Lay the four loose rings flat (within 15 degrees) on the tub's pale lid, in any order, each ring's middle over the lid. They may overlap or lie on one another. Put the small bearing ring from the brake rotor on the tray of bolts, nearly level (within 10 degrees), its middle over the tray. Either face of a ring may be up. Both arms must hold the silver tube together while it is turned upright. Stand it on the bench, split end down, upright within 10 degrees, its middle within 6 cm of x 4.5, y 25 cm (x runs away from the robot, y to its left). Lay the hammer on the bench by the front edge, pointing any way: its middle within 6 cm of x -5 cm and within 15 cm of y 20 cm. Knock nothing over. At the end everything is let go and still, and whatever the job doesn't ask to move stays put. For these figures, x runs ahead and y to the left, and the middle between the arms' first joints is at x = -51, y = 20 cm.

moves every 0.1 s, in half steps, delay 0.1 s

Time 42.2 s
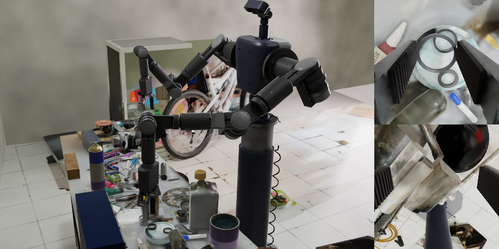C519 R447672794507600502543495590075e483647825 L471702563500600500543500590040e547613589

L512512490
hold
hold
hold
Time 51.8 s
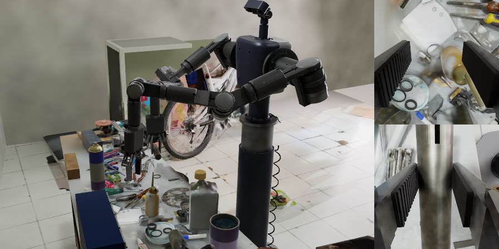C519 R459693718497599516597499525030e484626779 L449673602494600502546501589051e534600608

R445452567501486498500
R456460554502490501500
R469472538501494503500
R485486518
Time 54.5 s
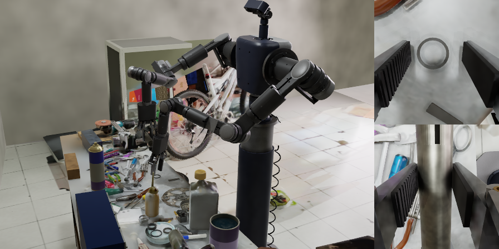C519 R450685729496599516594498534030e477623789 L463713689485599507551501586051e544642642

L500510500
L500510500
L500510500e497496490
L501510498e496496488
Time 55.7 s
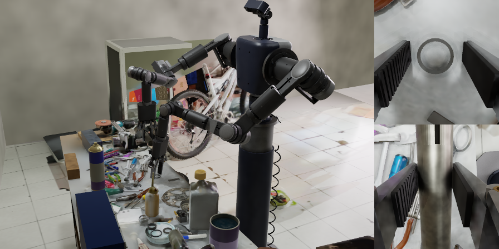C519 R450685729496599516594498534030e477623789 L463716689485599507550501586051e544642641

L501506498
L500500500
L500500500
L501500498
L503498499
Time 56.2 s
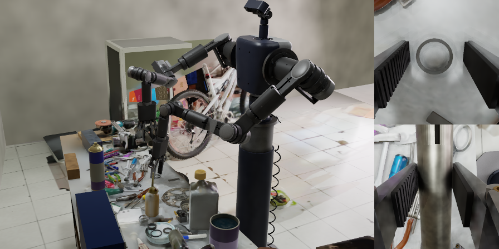C519 R450685729496599516594498534030e477623789 L463716689485599507550501586053e544642641

hold
hold
hold
L500498500500498500495
L502496501497498501495
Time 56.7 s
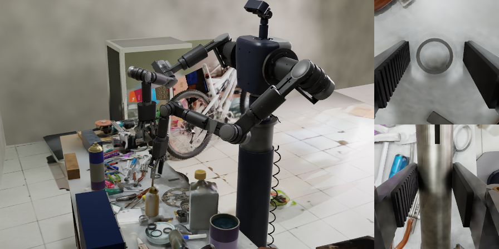C519 R450685729496599516594498534030e477623789 L463716689485599507550501586051e544642640

L502498501497500501492
L502500501500500500492
L500500500500498500492
L499498502500500500492
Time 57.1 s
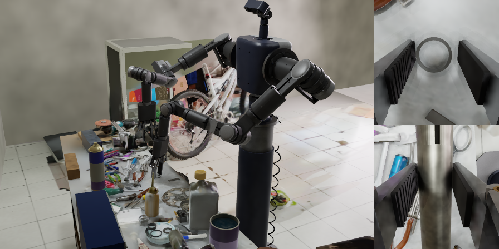C519 R450685729496599516594498534030e477623789 L463716689485599506550502587041e544642641

L500498500500500500492
L499500497500500500492
L499500497500500500492
L499500497500498500495
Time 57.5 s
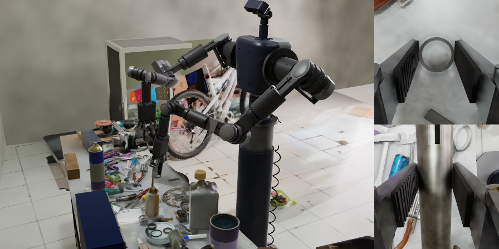C519 R450685729496599516594498534030e477623789 L464716690485599506550502586035e544642641

L499500497500498500495
L500474500500500500506
L501448498
L501438464
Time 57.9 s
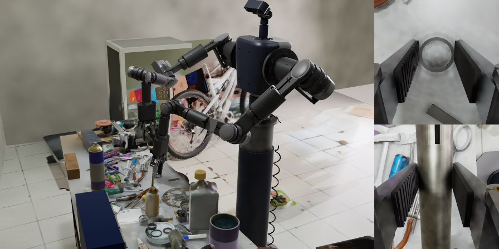C519 R450685729496599516594498534030e477623789 L464712688486599505550503586035e544641638

L505440429
L507440407500496500500
L506438404
L507436400e503480416
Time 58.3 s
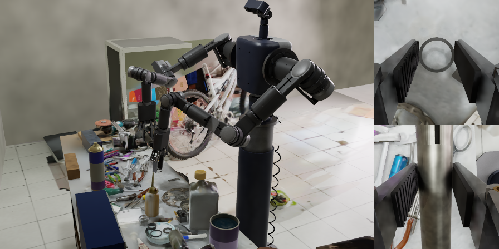C519 R450685729496599516594498534030e477623789 L466699672486599506550502587035e544639627

L507438400501496503500e506476415
L507436396
L508438398
L507436400500496500500
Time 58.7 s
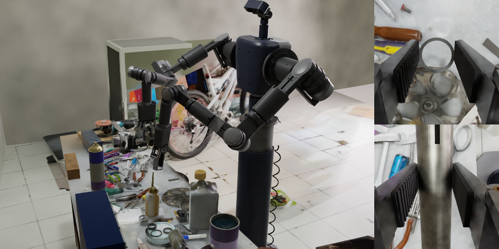C519 R450685729496599516594498534030e477623789 L469686653486599506549501587035e546635612

L508436403
L508434403
L509434401
L509434401500496500500
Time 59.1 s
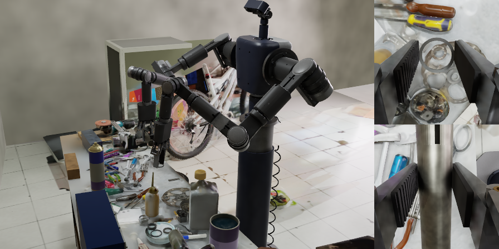C519 R450685729496599516594498534030e477623789 L471675635486599507548501588035e547630602

L508436403
L507434400499496502500
L509434401
L509440412500496500500
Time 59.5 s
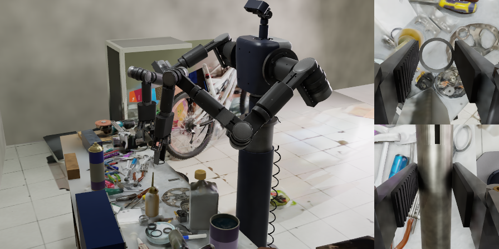C519 R450685729496599516594498534030e477623789 L473660613486599506547501588035e550621590

L508448422
L502468454
L499488485
hold
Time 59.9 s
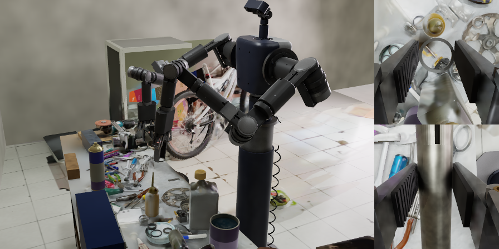C519 R450685729496599516594498534030e477623789 L474654603486599506545501589035e552616584

hold
L496520492502498501500e508510496
L492574465504498501500e526532488
L494638430504496500500e548556479
L510686399503494497500e564568472
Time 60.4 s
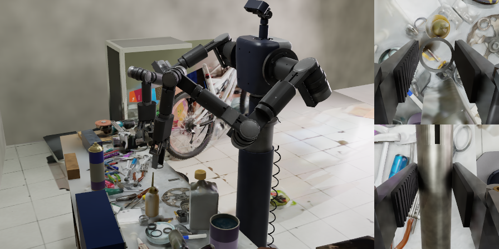C519 R450685729496599516594498534030e477623789 L472664598484598508545500589035e555620583

L530698385500494496500e569566474
L545674391496496494500e563556479
L540614427498496495500e543534486
L522548470e519514494
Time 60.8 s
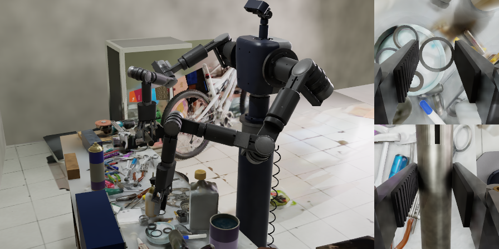C519 R450685729496599516594498534030e477623789 L478702576486599507543500590035e567632579

L505510491
hold
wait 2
L499508502497502501500
L499518502
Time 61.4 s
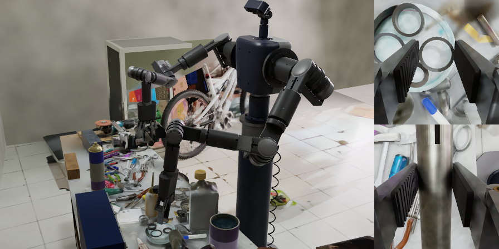C519 R450685729496599516594498534030e477623789 L478703574486599506542500591035e569633578

L501522503
L502520501
L502516501
L502512501
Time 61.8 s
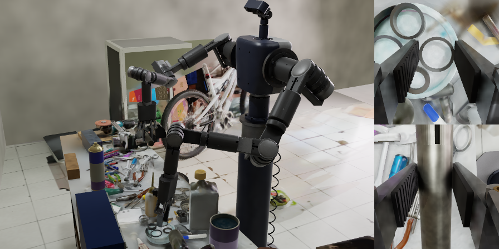C519 R450685729496599516594498534030e477623789 L478706575485599506543501590035e570634578

L502506501500500500514
L502502501500500500513
L500500500500500500510
hold
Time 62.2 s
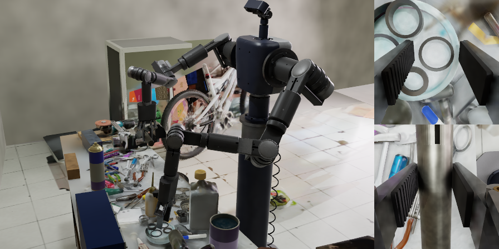C519 R450685729496599516594498534030e477623789 L478707575486599506543501590045e570635579

hold
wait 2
L500480500
L500462500
L506448534499492497507
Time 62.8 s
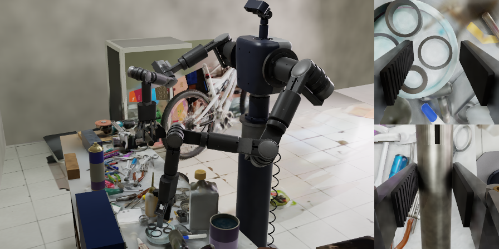C519 R450685729496599516594498534030e477623789 L478704575486599506543501590046e569635579

L517442570498486495507
L518440590498486495505
L520440595500486494500
L520438597500486494500
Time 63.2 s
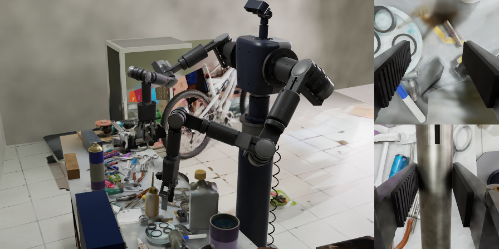C519 R450685729496599516594498534030e477623789 L483693588490599503531500595051e567635581

L518438594498486495500
L515444587498486495500
L512450577500486496500
L505472544501492498500
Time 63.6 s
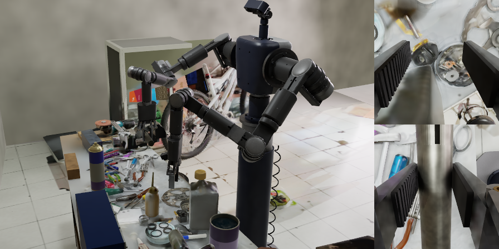C519 R450685729496599516594498534030e477623789 L488680608496600501517500598051e560635588

L497492514
hold
hold
L492512510501498498500e494504511
L475548540501488496500e482514538
